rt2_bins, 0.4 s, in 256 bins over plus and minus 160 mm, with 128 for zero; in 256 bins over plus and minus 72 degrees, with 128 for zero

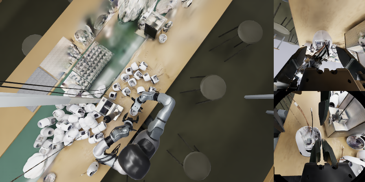R 193 -138 85, 12 78 -61, 99 -3 16, 4. L 155 -100 109, 13 -59 -80, 90 41 -16, 81. Camera 202 -209 997, 5 -7 -100, -79 -61 0

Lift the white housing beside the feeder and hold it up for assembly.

0 128 128 128 128 128 128 255 131 116 112 127 128 128 1
